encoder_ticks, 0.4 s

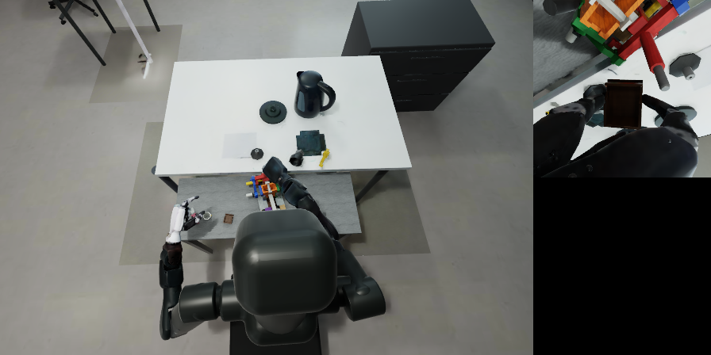R joints -41 -3 19 -16 -84 -25 62, 487 -5 134, 49 -18 -85, 52 84 13, 37, tips -1 95 168, -3 154 182, -10 98 117, -31 99 119, -48 100 120. L joints 12 31 13 -17 6 -21 -3, 333 299 151, 54 -78 -32, 72 22 66, 59, tips -8 103 160, -6 182 166, 8 110 110, 33 113 109, 41 114 111. Camera 40 24 1092, 40 1 -92, -2 -100 -2
1585,2011,2263,1871,1087,1764,2755,37,-1,95,168,-3,154,182,-10,98,117,-31,99,119,-48,100,120,2182,2402,2201,1856,2115,1810,2013,59,-8,103,160,-6,182,166,8,110,110,33,113,109,41,114,111

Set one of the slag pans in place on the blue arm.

1589,1913,2400,1775,1092,1753,2702,0,-1,95,168,-3,154,182,-10,98,117,-31,99,119,-48,100,120,2127,2458,2149,1788,2234,1839,1978,64,-7,103,160,-6,181,167,8,110,110,33,113,109,41,114,111
